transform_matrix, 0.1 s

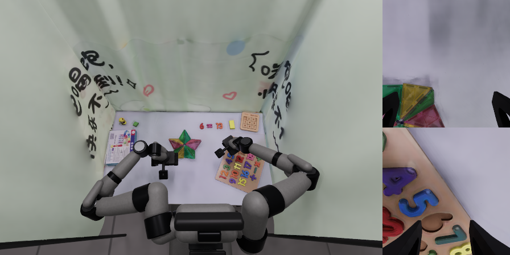R 407 -175 57, 7 3 -100, 84 54 7, 44. L 303 187 142, -2 0 -100, -2 100 0, 89. Camera -17 39 1188, 45 1 -89, -1 -100 -2
right matrix: -0.545 0.836 0.070 0.407 0.839 0.544 0.029 -0.175 -0.014 0.075 -0.997 0.057; gripper: 0.044
left matrix: -0.999 -0.023 -0.023 0.303 -0.023 1.000 0.002 0.187 0.023 0.003 -1.000 0.142; gripper: 0.089

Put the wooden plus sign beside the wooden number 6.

right matrix: -0.618 0.783 0.067 0.386 0.786 0.618 0.030 -0.190 -0.018 0.071 -0.997 0.061
